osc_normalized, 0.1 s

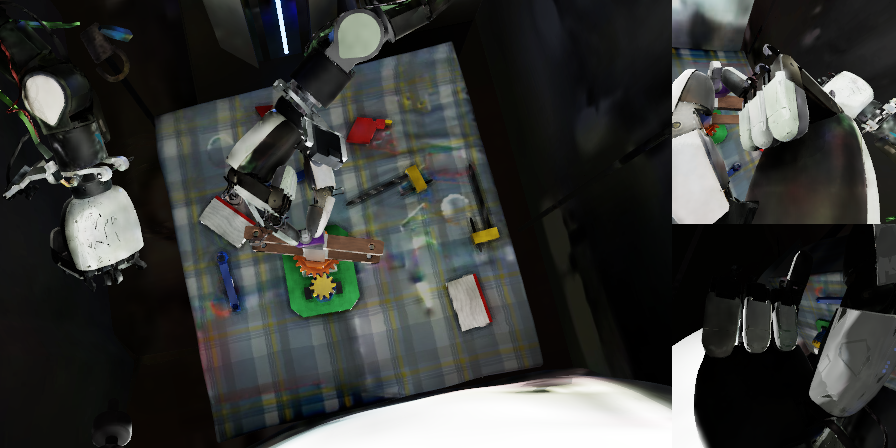R 424 -334 130, -8 -1 -100, -98 -16 8, 36, tips 38 106 73, 40 45 78, 22 77 8, 37 76 -6, 51 75 -20. L 497 -52 231, 71 11 -70, 16 -99 1, 9, tips 45 -86 65, 42 -49 67, 27 -70 9, 41 -69 -5, 55 -66 -17. Camera 666 -52 1104, -19 5 -98, 23 97 0

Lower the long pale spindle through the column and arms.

[0.000, 0.000, 0.000, 0.000, 0.000, 0.000, 0.11, 0.000, 0.000, 0.000, 0.000, 0.000, 0.000, 0.000, 0.000, 0.000, 0.000, 0.000, 0.000, 0.000, 0.000, 0.000, 0.001, 0.001, -0.019, 0.000, 0.000, 0.000, 1.00, 0.000, 0.000, 0.000, 0.000, 0.000, 0.000, 0.000, 0.000, 0.000, 0.000, 0.000, 0.000, 0.000, 0.000, 0.000]
